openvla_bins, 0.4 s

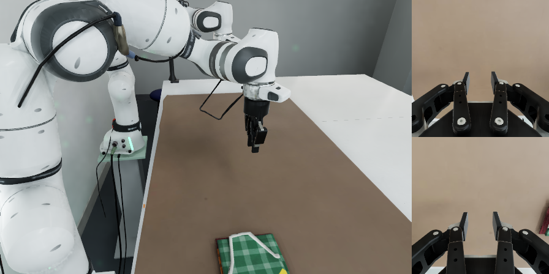R 150 29 834, 0 89 46, 15 45 -88, 39. L 81 -308 1348, 0 87 49, 5 49 -87, 41. Camera 595, 0 -87 -49

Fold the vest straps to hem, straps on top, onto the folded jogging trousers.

129 128 128 129 129 129 115 128 128 128 128 128 128 117
